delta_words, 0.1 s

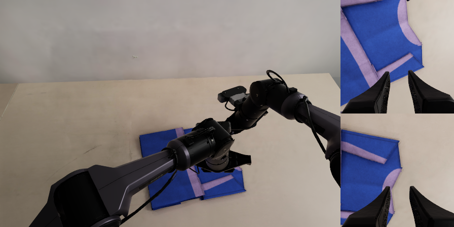R 211 609 396, -8 98 15, 92 1 40, 29. L 137 596 262, 23 96 15, 97 -22 -11, 29. Camera 704, 0 80 60, 100 0 0

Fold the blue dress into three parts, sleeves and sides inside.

R left 8 down 7 away 19 tipaway 1 ccw 2 open 1 L right 41 down 9 away 5 tipnear 1 ccw 1 tipright 3 open 1
